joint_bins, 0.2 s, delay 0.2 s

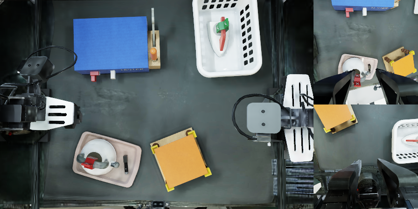R joints 1 -29 8 0 95 1, -4 -226 338, 0 25 -97, 100 1 0, 30. L joints 0 -27 18 0 84 -91, -7 207 280, -1 -26 -97, 0 -97 26, 36. Camera 0 -2 857, 4 1 -100, 0 -100 -1

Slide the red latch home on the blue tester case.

done
